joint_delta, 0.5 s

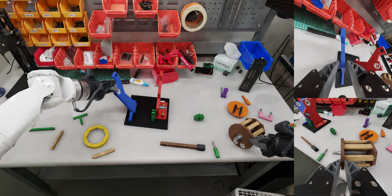R joints 10 7 -13 -105 67 39 37, 443 -326 77, 52 47 -71, 59 -80 -10, 9. L joints -156 21 148 -95 -135 40 29, 589 232 137, 65 -44 -62, -3 -83 56, 22. Camera 85 38 672, 67 7 -74, 10 -99 0

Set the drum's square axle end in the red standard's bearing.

R519523537494474542551491 L500500500500500500500499
